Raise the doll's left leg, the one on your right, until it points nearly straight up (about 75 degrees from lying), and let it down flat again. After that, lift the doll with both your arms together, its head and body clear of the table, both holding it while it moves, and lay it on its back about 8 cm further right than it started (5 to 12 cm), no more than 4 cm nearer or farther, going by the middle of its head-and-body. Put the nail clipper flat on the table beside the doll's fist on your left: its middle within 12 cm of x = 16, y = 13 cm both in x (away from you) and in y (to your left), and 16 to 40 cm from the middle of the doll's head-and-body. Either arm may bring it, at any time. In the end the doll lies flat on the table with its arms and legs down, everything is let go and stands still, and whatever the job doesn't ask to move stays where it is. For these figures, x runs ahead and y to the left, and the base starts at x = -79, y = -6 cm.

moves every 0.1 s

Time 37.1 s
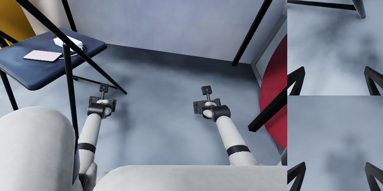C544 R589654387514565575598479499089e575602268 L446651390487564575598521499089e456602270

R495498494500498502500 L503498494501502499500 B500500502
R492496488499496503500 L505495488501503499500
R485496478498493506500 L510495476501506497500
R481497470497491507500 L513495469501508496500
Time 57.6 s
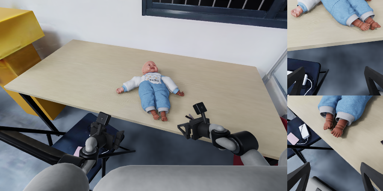C546 R547646344453560565587520545073e589604230 L469641336535551579591499459089e441598213

R480518523510515496485
R481517523511515496491e472511509
R489510517508511497495e482506508
R487511516507510497491
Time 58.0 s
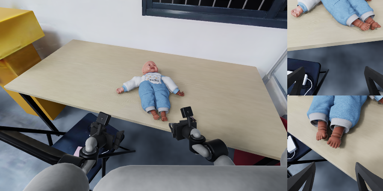C546 R540653351468553578594510531058e578609233 L469641336535551579591499459089e441598213

R487511521509512496491
R483512515506510499495
R490508513505509498495e465507504
R493505514506508497495e464506504
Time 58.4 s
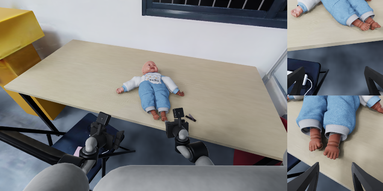C546 R535657357481547586598504520047e567612236 L469641336535551579591499459089e441598213

R490505511505507500500
R492508506503506500500
R494506505503505499500
R495501504502503499500e476500499
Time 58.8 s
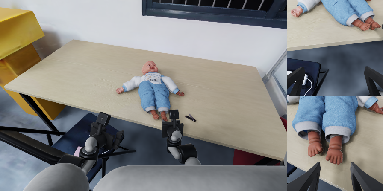C546 R532661360488543589599502513045e559613238 L469641336535551579591499459089e441598213

R497500505502503499500e478500500
R496500502e493499502 Le500499500
R496503501501502500500
R499501502e505499505 Le500499500
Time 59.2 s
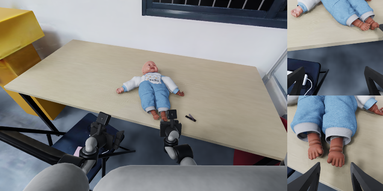C546 R531662361490542590599501510045e555614239 L469641336535551579591499459089e441598213

R498501503502502499500
R497500505503502499500
R498501502
R498498501
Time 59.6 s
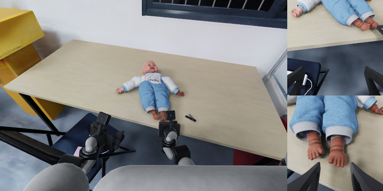C546 R530663361492541591600500509045e555614240 L469641336535551579591499459089e441598213

R500496502
R500496502
R500497502
R500497501
R500498500
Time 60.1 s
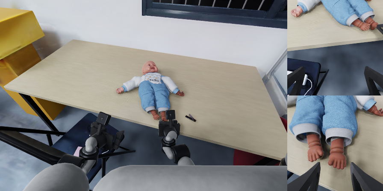C546 R530662362492540591600500508045e554614241 L469641336535551579591499459089e441598213

hold
hold
R500505504
R501511509501500500500
R502511512
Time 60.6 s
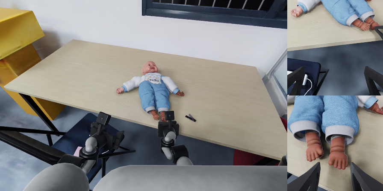C546 R530666363493540592600500508045e553613243 L469641336535551579591499459089e441598213

R502507512502500501500e492498513
R499505511e488498509
R498506507
R498504506
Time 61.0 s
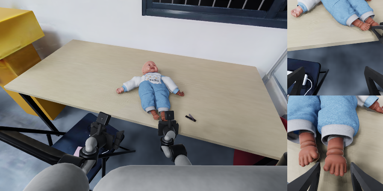C546 R530669367493538592600500507045e550613247 L469641336535551579591499459089e441598213

R499502506
R500500504e505498506 Le500499500
R499501504
R500501503e503498505 Le500499500
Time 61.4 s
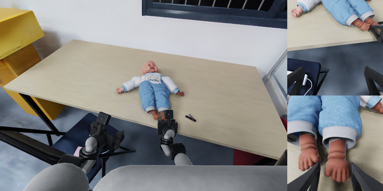C546 R530669369492538592600500508045e551613249 L469641336535551579591499459089e441598213

R501502504
R501502505
R502501504500500500478
R502498502501500500478
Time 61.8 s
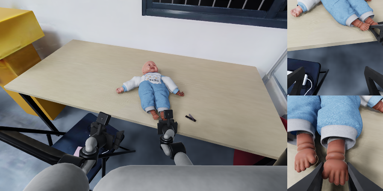C546 R530670370492538592600500509031e551613251 L469641336535551579591499459089e441598213

R502499501500500500489
hold
hold
R501499501
R501499500500500500507
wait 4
R501492500498500500500
R501485500496500500500
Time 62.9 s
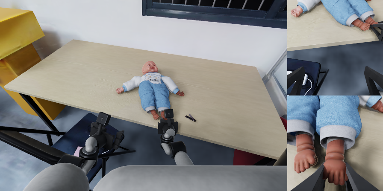C546 R531669370493540591600500508027e551613251 L469641336535551579591499459089e441598213

R499472502494500500500
R497463502491500500500
R497457506490500500500e494498499
R497456509490500500500e492497508
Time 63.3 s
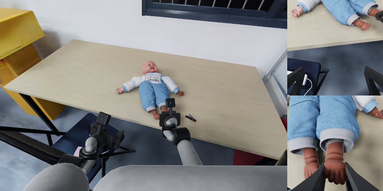C546 R532656371494553585600500508027e552613250 L469641336535551579591499459089e441598213

R495458513490499500500
R495457518490499500500
R495457524491500500500
R494455528491500500500
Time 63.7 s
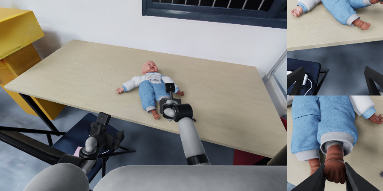C546 R531643377494567574600499508027e548610261 L469641336535551579591499459089e441598213

R493458530491500500500e478479547
R494462532491500500500e476474548
R492467533490500501500
R492469536489499500500
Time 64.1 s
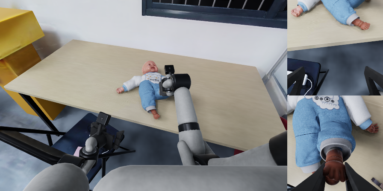C546 R531631389496578563600499507027e542600280 L469641336535551579591499459089e441598213

R490475531492498500500
R491482523495498501500
R493488516496499501500
R493489514496499501500
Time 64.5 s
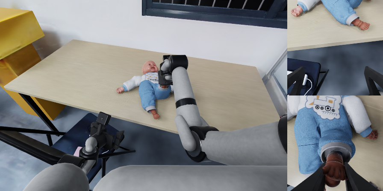C546 R530626397496583555600500507027e540589293 L469641336535551579591499459089e441598213

R493491511497499500500
R494492507
R494493506499499500500
R495494507498499501500
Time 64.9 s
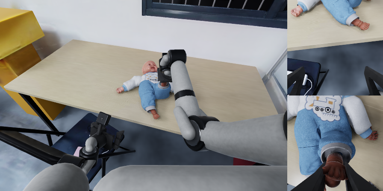C546 R529625400497585552600499507027e539583297 L469641336535551579591499459089e441598213

R495492509
R494492509499499501500
R494492509
R494493506
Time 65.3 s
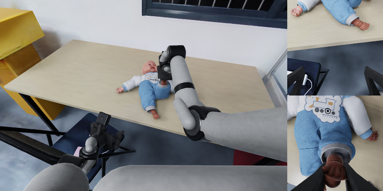C546 R529625402497587549600500507027e539579301 L469641336535551579591499459089e441598213

R495494504
R495495503
R495494503
R495494503
R495495503
R496495502
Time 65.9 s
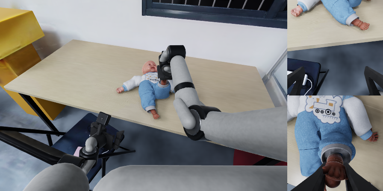C546 R529624402496587550600500507027e539578301 L469641336535551579591499459089e441598213

R496496502
R497496501
R498496501
R499497501
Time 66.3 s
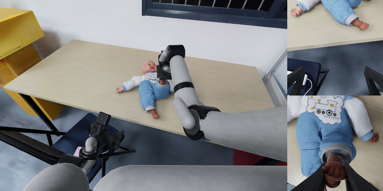C546 R528624403496586550600500508027e539578301 L469641336535551579591499459089e441598213

R500497501
R500497501
R500498501
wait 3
R501501493502500499500
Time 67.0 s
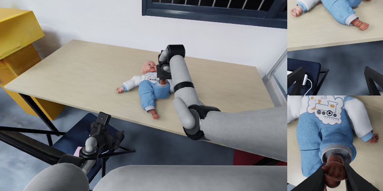C546 R528623403495586551600500508027e539580299 L469641336535551579591499459089e441598213

R501504485504499499500
R505515472505500500500
R509525463506501500500
R508526467504501500500
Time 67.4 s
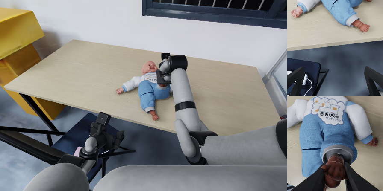C546 R527624395494579561599500510027e540593288 L469641336535551579591499459089e441598213

R508529468504501499500
R508526469507502499500
R507531468505502499500
R508535469505501499500
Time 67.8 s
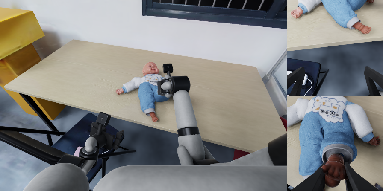C546 R528629387493569572600500509027e542604274 L469641336535551579591499459089e441598213

R507529478e502514471 Le500499500
R506526483496501499500e502506485 Le500499500
R502519489495500500500e505501496 Le500499500
R503527481500501500500
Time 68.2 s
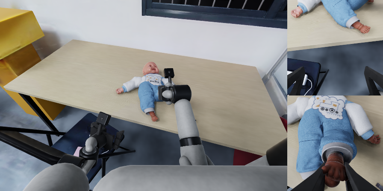C546 R529632384493566575600501509027e544607269 L469641336535551579591499459089e441598213

R504526481e509508479 Le500499500
R505526482496501498500e511505487 Le500499500
R505523485497500498500
R505522486498500498500e509504489 Le500499500
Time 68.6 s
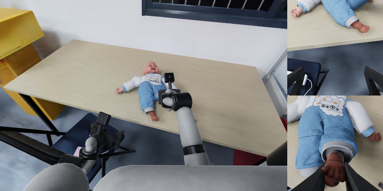C546 R529635381492563577600501510027e547609263 L469641336535551579591499459089e441598213

R505533480501501498500
R505541475505501499500
R506545472503501499500
R505551473502501499500
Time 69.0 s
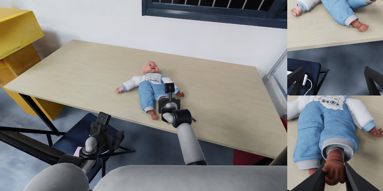C546 R529643377491553584600501509027e549612254 L469641336535551579591499459089e441598213

R505550478505501499500
R505546479503501498500
R505543481501500498500
R505536486503500499500
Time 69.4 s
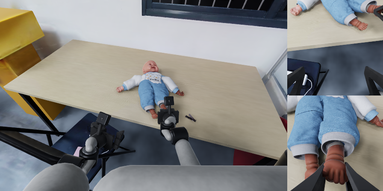C546 R529655373492544589600501509027e550613249 L469641336535551579591499459089e441598213

R505527488e507500496 Le500499500
R503524489499501499500
R504519491
R503521491499501499500
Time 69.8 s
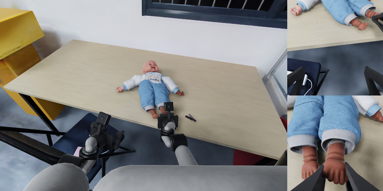C546 R529661372491541591600500510027e551613249 L469641336535551579591499459089e441598213

R505516492e502499498 Le500499500
R504517492499501499500
R504517493
R504518493499501499500
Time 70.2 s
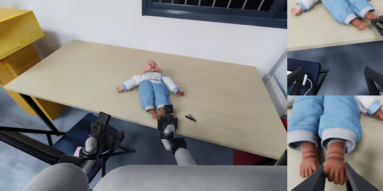C546 R529664371491539592600500510027e551613250 L469641336535551579591499459089e441598213

R505514494e501499500 Le500499500
R505514493499501499500
R504515494
R504513494e501499500 Le500499500
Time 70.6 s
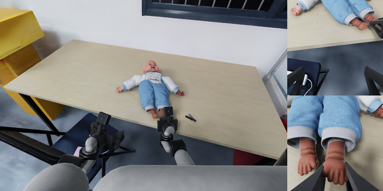C546 R529666371491537592599500510027e551613251 L469641336535551579591499459089e441598213

R504513494499502499500
R504513494
R504512494
R504509494
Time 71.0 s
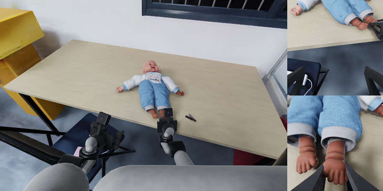C546 R529668371491536593600500510027e551613252 L469641336535551579591499459089e441598213

R504508494
R504508494
R504508494
R505508494
R504507494
R504505495
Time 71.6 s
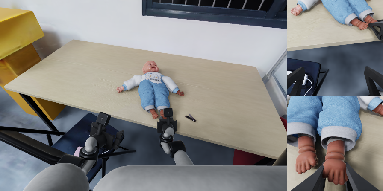C546 R529668371492537593600500509027e551613252 L469641336535551579591499459089e441598213

R503504496
R502504497
R501503497
R500502497
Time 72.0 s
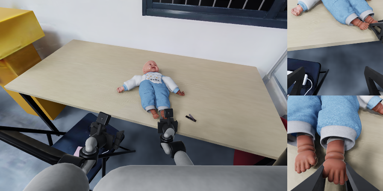C546 R530669371493537593600499508027e551613252 L469641336535551579591499459089e441598213

R499501498
hold
hold
hold
R499500499500499501520 L495498501499501501500
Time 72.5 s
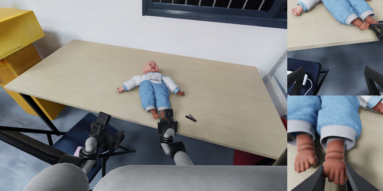C546 R530670370493538592600499508030e551613251 L469641336535551579591500459089e441598213

R499499500501499501520 L491498502498502502500
R500496500501499500512 L482497505496503505500
R500492502 L476496507494504506500
R500482499 L471494509493505507500e474486518
